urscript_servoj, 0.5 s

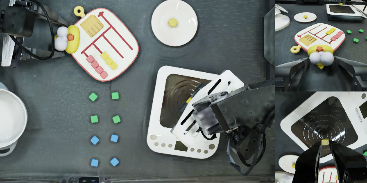R joints 28 -1 35 -1 57 -108, -138 -204 67, 2 -2 -100, -74 67 -3, 12. L joints 5 19 58 16 -50 -7, -9 58 17, -14 -87 -47, -99 14 5, 53. Camera -114 -1 884, 0 -11 -99, 0 -99 11
servoj([0.4932, -0.0178, 0.6055, -0.0103, 0.9910, -1.8872]) # right
rq_move(204) # right
servoj([0.0910, 0.3391, 1.0059, 0.2764, -0.8643, -0.1185]) # left
rq_move(37) # left

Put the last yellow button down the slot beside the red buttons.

servoj([0.2453, 0.0452, 0.4703, -0.0129, 1.0264, -2.0865]) # right
rq_move(255) # right
rq_move(197) # left
